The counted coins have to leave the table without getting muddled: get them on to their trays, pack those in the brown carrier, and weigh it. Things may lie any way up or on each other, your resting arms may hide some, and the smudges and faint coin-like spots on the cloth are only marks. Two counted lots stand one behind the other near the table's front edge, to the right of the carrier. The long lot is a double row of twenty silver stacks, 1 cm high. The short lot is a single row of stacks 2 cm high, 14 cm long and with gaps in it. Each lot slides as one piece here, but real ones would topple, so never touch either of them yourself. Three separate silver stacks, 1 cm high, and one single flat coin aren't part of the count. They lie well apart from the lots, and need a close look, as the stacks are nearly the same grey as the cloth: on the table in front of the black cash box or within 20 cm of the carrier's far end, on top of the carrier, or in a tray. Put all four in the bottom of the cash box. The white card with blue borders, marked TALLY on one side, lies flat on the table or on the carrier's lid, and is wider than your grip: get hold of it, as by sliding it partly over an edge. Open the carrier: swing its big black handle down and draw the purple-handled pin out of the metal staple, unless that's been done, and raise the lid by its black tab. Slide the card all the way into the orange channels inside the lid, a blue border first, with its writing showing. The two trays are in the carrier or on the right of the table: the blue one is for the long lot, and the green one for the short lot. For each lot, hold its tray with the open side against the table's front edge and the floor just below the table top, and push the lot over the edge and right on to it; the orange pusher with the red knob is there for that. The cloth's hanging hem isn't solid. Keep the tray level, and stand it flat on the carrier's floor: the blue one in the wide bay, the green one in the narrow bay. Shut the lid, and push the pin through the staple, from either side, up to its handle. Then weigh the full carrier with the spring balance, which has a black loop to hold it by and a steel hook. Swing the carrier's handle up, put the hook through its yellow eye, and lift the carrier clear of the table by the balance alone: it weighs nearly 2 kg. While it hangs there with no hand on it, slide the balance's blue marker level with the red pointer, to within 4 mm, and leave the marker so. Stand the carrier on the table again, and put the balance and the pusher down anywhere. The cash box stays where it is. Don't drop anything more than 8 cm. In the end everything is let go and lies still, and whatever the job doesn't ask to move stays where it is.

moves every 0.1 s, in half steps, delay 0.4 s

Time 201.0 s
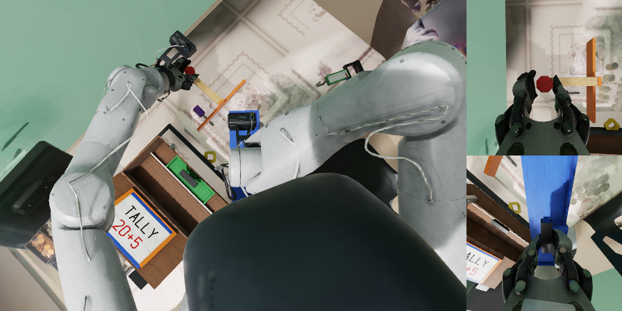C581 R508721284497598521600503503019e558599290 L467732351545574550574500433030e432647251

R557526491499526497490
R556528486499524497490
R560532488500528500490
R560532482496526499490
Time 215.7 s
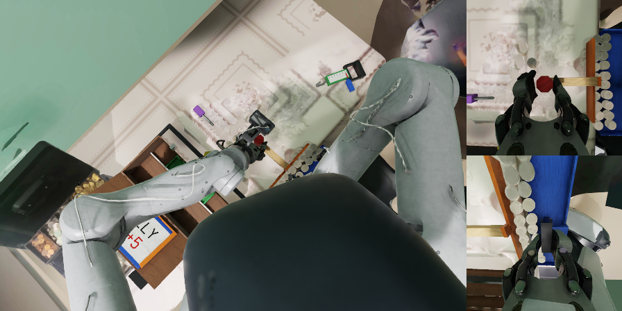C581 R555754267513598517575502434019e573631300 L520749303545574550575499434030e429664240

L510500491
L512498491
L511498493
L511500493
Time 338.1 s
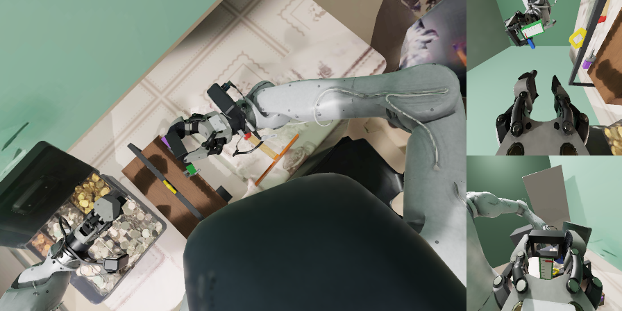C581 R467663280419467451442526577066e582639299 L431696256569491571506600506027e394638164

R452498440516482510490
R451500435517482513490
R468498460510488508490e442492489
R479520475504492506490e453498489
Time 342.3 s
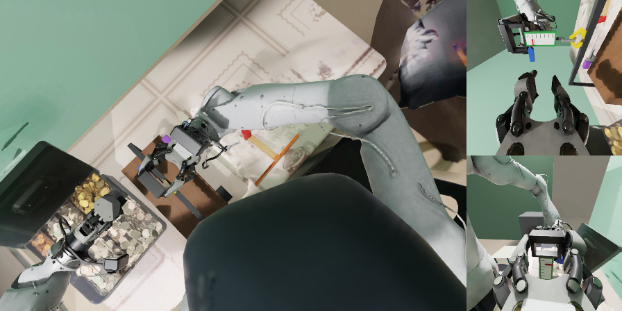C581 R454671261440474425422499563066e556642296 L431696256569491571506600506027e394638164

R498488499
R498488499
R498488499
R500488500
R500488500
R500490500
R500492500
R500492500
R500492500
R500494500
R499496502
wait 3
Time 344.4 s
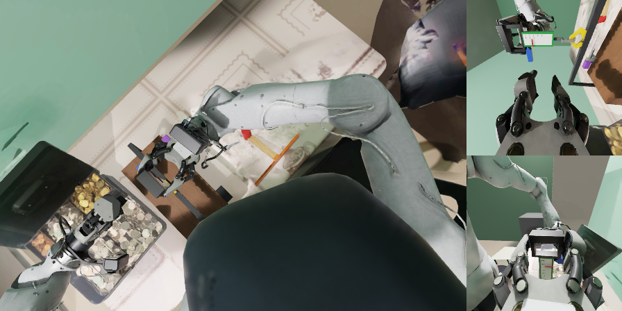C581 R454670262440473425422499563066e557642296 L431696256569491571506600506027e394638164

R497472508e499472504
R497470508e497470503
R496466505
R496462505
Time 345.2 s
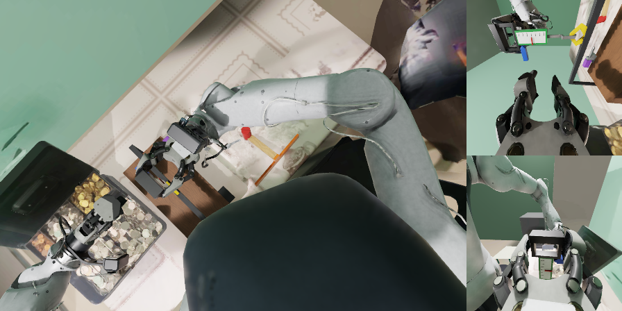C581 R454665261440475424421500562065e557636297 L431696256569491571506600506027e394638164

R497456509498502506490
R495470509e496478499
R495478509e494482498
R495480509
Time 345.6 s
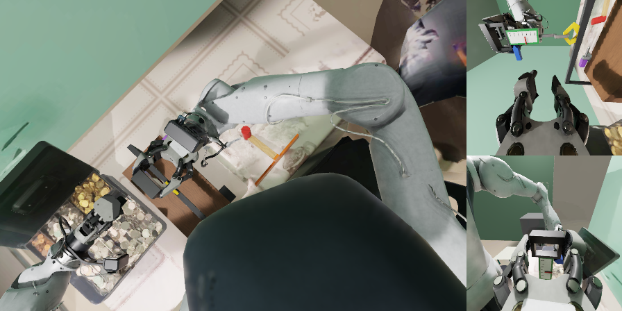C581 R454660261440475424422500562065e558632297 L431696256569491571506600506027e394638164

R497480509
R497480509498504506490
R497480509498504506490
R496480511
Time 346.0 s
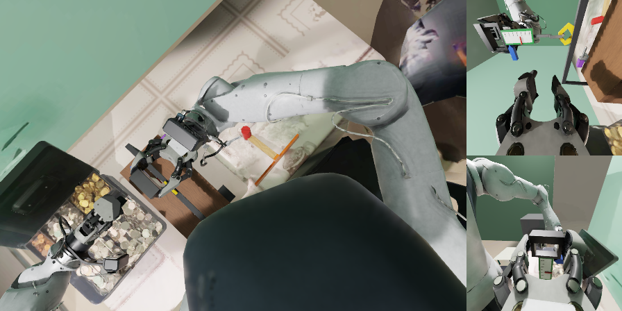C581 R454657261440475424421500562065e557629297 L431696256569491571506600506027e394638164

R496480511
R496480511
R496480511
R496480511
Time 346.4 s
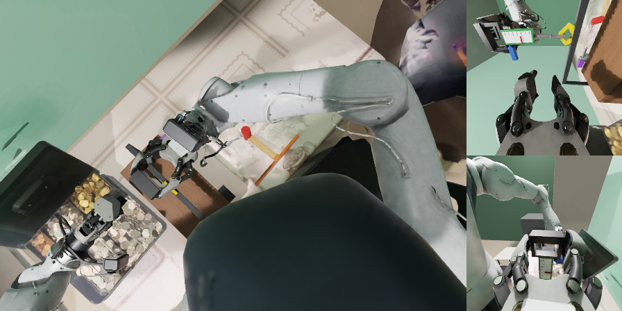C581 R455657260440475424421499562065e557629297 L431696256569491571506600506027e394638164

R496480511
R497484509
R498490506
R499492504
R499494502
R497494501
R497494501
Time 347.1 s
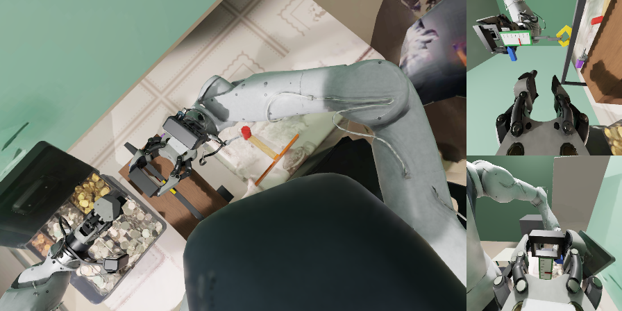C581 R454656262440474425422499563065e558628297 L431696256569491571506600506027e394638164

R497494501
R497494501
R497494501
R500496500
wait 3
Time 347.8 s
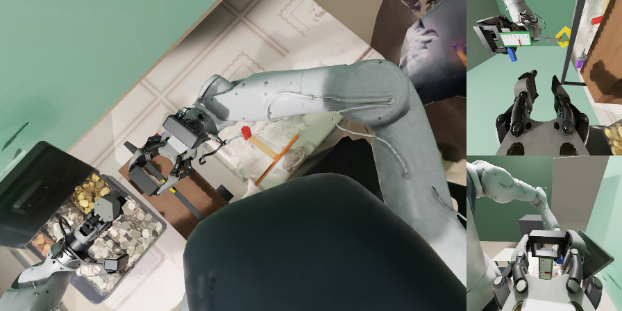C581 R454655262439474425422499563065e558628297 L431696256569491571506600506027e394638164

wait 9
L504490506500502500500
L509480512500506500500
L509472516500506500500
L508470514503506499500
L508472514503508499500
L510472514502508501500
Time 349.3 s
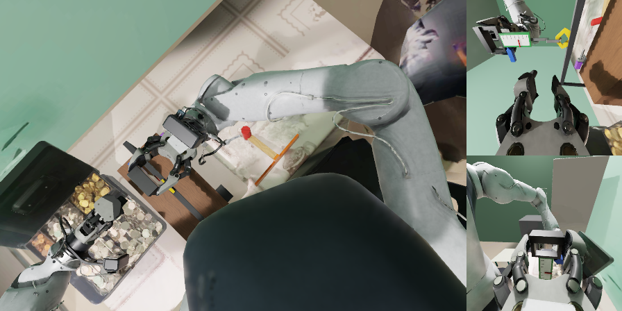C581 R454655262440473425422498563065e558628297 L432695256570491571506600506027e394637165

L509470516502506501500
L507480511e503504492
L505482510501504498500e505510491
L508480507501506498500
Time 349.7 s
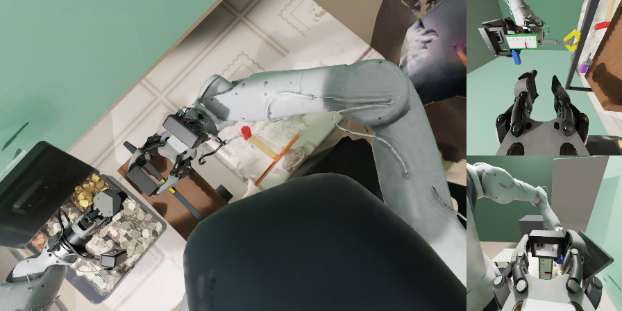C581 R454655262439473425422498563065e558628297 L434690259574491567507600506027e394636165

L510474512503506499500
L510470514502508501500
L510470514500508500500
L509470516503506499500e503510497
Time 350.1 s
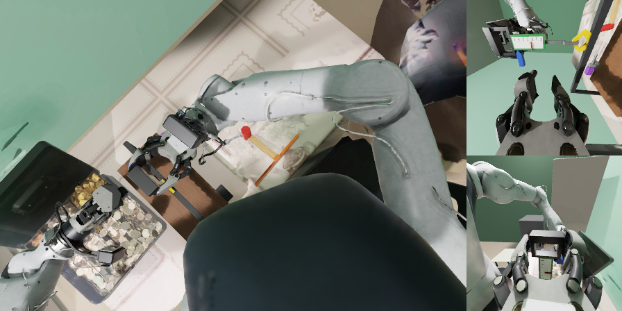C581 R454655262439473425422498563065e558628297 L435686261576490565508600506027e394636165

L510472514503506499500e504516495
L506482507
L506482507502506501500
L509480510500508500500
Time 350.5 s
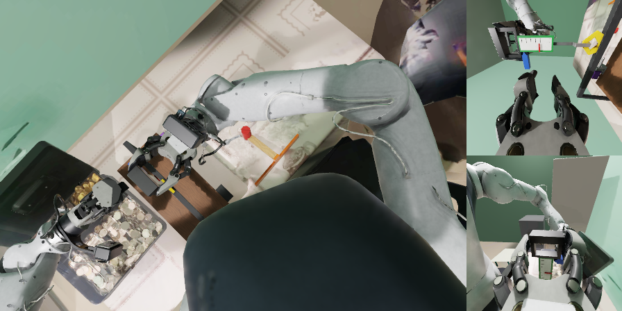C581 R454655262439473425422498563065e558628297 L437681264579490561508599506027e394636166

L509472516503506499500
L510470514503506499500
L510470512503508499500
L510470514503506499500
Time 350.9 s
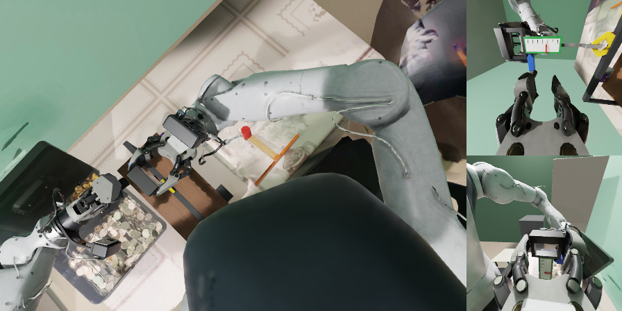C581 R454655262440473425422498563065e558628297 L438677266581489558509599505027e394638165

L510472514503506499500
L507480509
L502490505
hold
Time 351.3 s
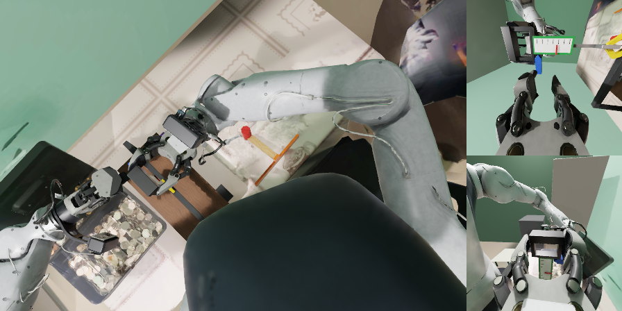C581 R454655262440473425422498563065e558628297 L440672268584488554510599505027e394640166

hold
hold
hold
L511498506
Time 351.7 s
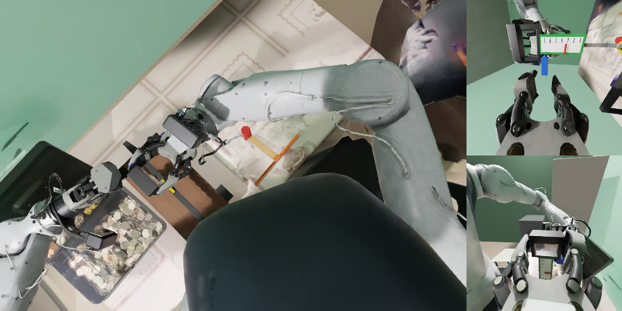C581 R454655262440473425422498563065e558628297 L441669270585488552511599506027e394641167

L521498512
L523494513
L521494512
L521494512
L521494512
L514496509
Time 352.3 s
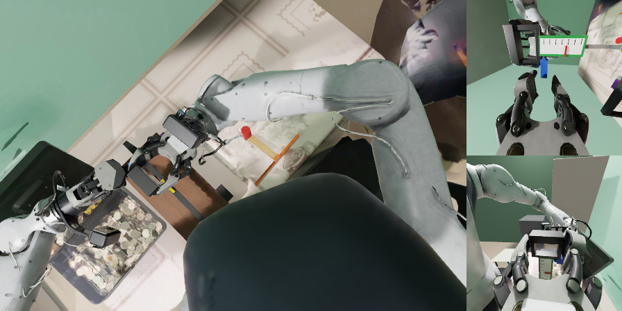C581 R454655262440473425422498563065e558628297 L443669271585488552511599506027e395643167

L507498505502500501474
L502498501501500503474
L502498501500500500485
L500498500500500500487
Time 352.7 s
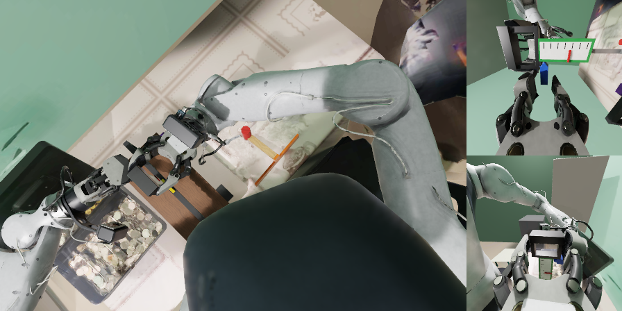C581 R454655262440473425422498563065e558628297 L447668274585488552511599506027e395645167

L500498500500500500487
L500498500500500500487
L502506501
L502514501
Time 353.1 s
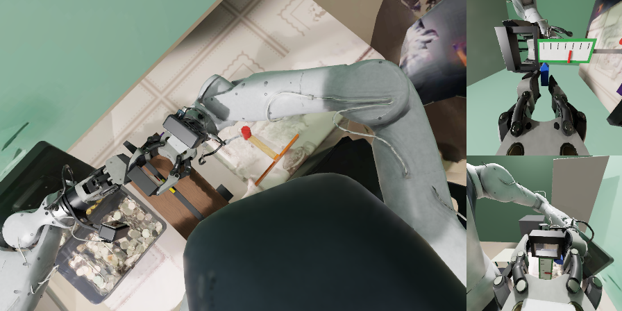C581 R454655262439473425422498563065e558628297 L448668274585488552510599506014e395646168

L500516500
L500514500
L500512500
L500512500
L500512500
L500512500
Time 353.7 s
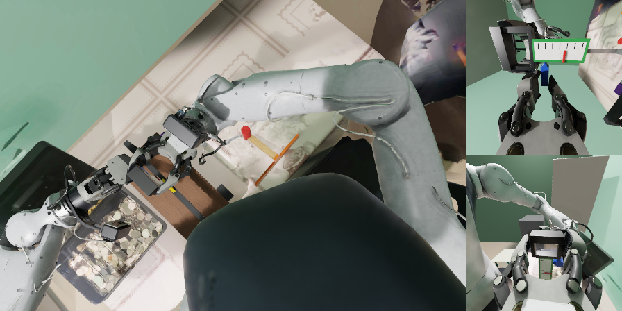C581 R454655262439473425422498563065e558628297 L448671274585488552510599506014e396648168

L500510500
L500510500
L500510500
L500510500
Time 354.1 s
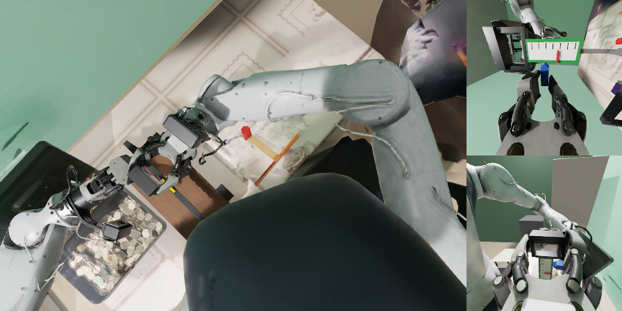C581 R454655262439473425422498563065e558628297 L448673274585488552510599506014e396650168

L500510500
L500510500
L500510500
L500510500
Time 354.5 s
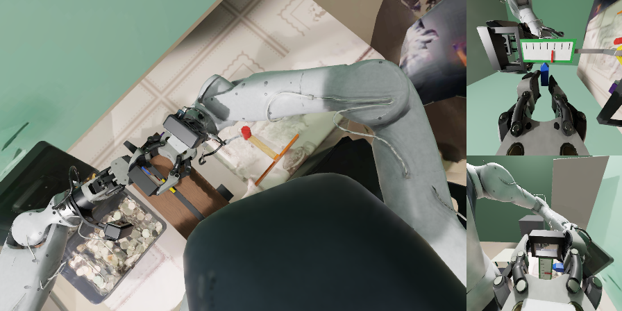C581 R454655262439473425422498563065e558628297 L448675274585488552510599506014e397651168

L500510500
L500506500
hold
hold
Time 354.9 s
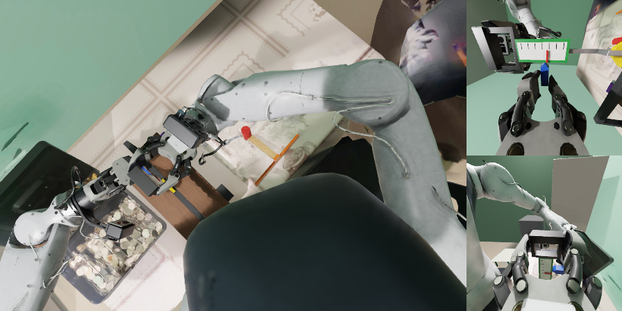C581 R454655262439473425422498563065e558628297 L448677274585488552510599506014e397653169

hold
L500500500500500500517
L500500500500500500517
L500500500500500500514
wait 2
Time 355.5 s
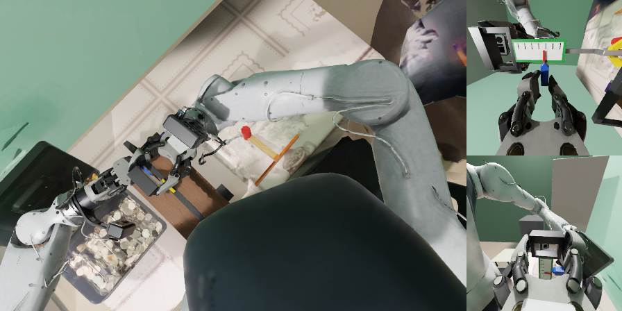C581 R454655262440473425422498563065e558628297 L448678274585488552510599506015e398653169

hold
hold
L493500495
L488502491
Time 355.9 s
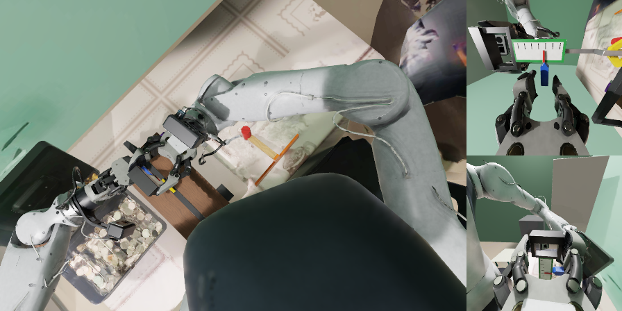C581 R454655262440473425422498563065e558628297 L448678274585488552510599506030e398653169

L486504493
L488504493
L488502493
L489502494
L489502494
L489502494
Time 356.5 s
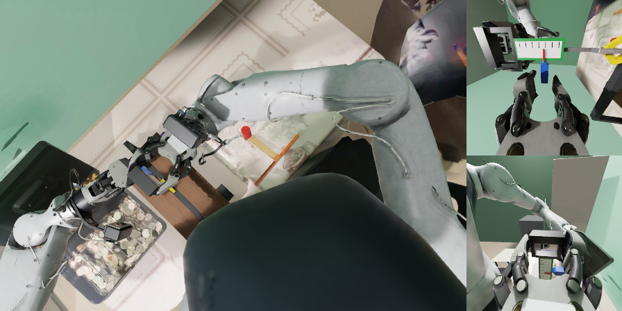C581 R454655262440473425422498563065e558628297 L446678273585488551510599506030e397652168

L489502494
L491502495
L491502495
L491500495
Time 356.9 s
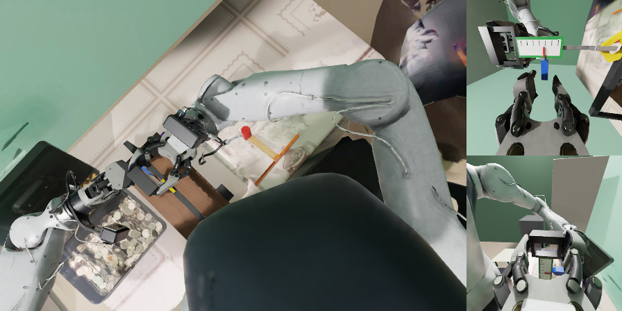C581 R454655262440473425422498563065e558628297 L444678272585488551510599506030e397652168

L489500494
L489502494
L489502494
L493502495
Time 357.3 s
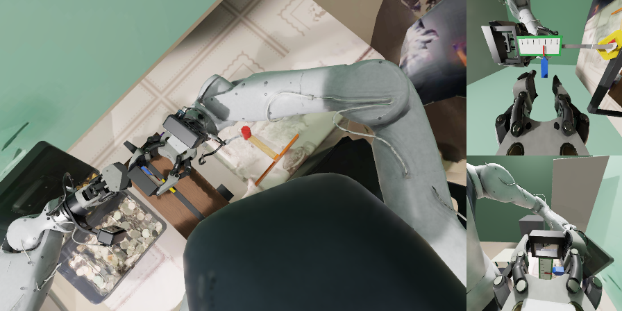C581 R454655262440473425422498563065e558628297 L443678271585488551510599506030e397651167

L496502499
hold
hold
hold
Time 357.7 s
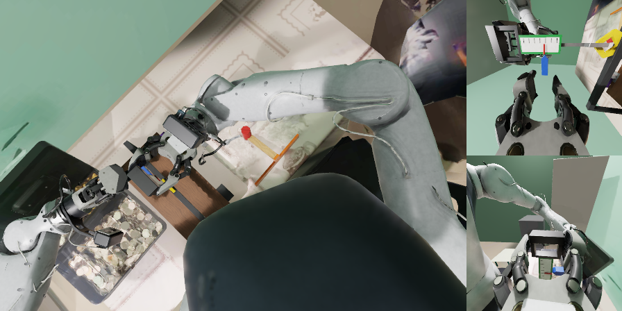C581 R454655262440473425422498563065e558628297 L441679270585488551510599506030e397650167

hold
R500506500 L489500494
R500514500 L479502488
R500518500 L474506484
R501520498 L474506484
R501520498 L474504484
R501518498 L479504488
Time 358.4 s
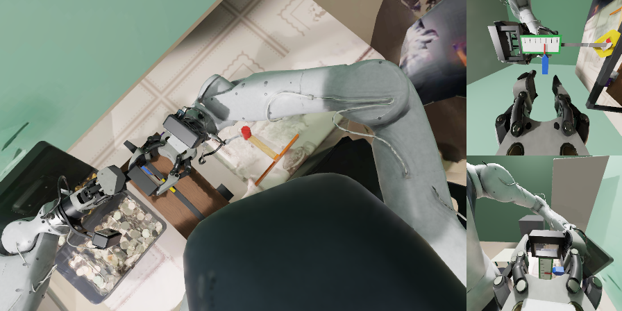C581 R454655262439473425423498563065e558629297 L440679269585488551510599506030e397649167

R501516498 L479504488
R501514498 L477504487
R501514496 L477504487
R501512498 L479504488
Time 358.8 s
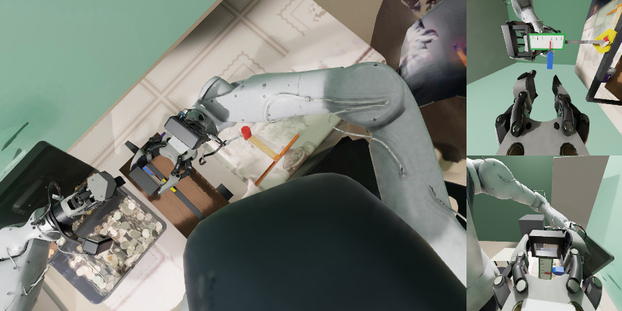C581 R454659262439473425423498563065e557631297 L435679266585488551510599506030e396648166

R501512498 L481504489
R501510498 L482504491
R501510496 L484502492
R501508496 L488502493
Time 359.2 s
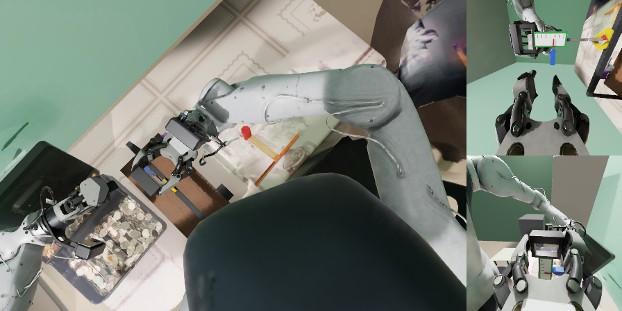C581 R454661262439473425423498563065e556632297 L431680263585488551510599506030e396646166

R501512496 L493500495
R501514496
R501516496
R501514498
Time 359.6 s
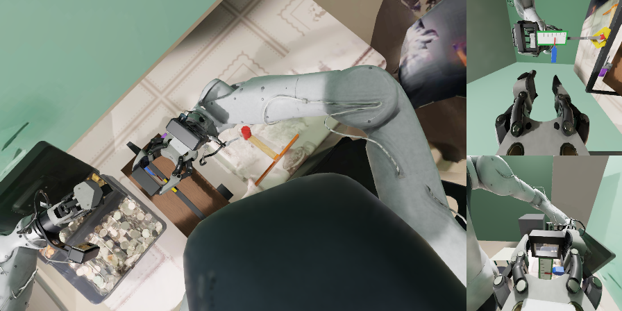C581 R454662262439473425423498563065e556633297 L428681262585488551510599506030e396646165

R501514498
R501514496
R501514496
R502514494
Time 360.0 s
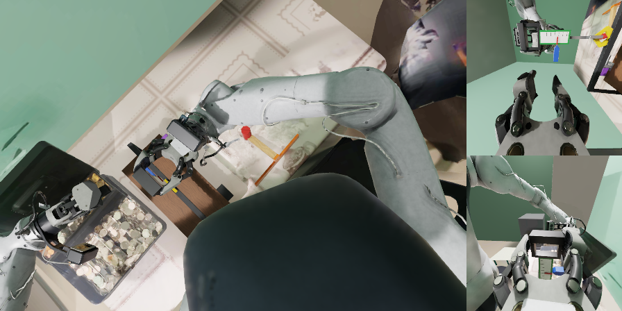C581 R454664262439473425423498563065e556635297 L427681261585488552510599506030e396646165

R502516494
R502518494
R502518494
R502520494
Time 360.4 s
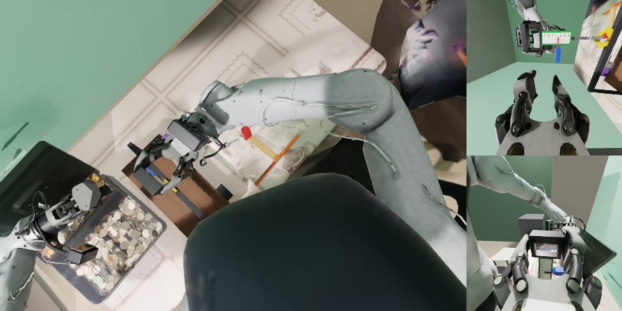C581 R454665263439473425423498564065e555636297 L427681261585488552510599506030e396646165

R502522494 Le495492507
R502522494 Le495492507
R502522494
R502518494
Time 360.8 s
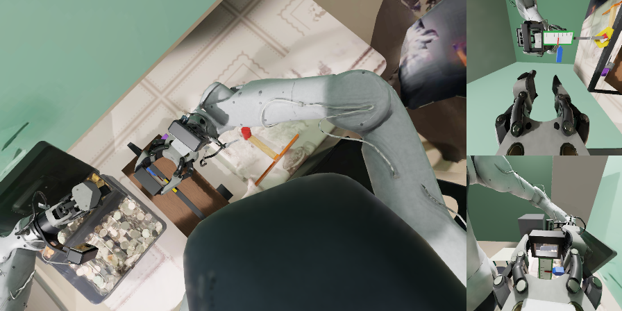C581 R454666263439472425423498564065e555637296 L427681261585488552510599506030e396645165

R502516494
R502516494
R502514494
R502514494
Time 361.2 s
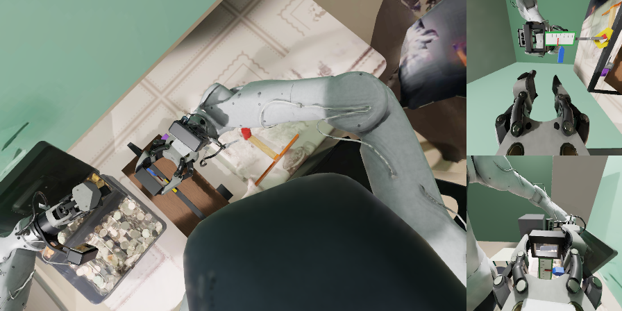C581 R454667263439472426423498564065e555638296 L427681261585488551510599506030e395644166

R502514494
R502514494
R502514494
R501512496
R501510496
R503508497
R503508497
R503506497
R503506497
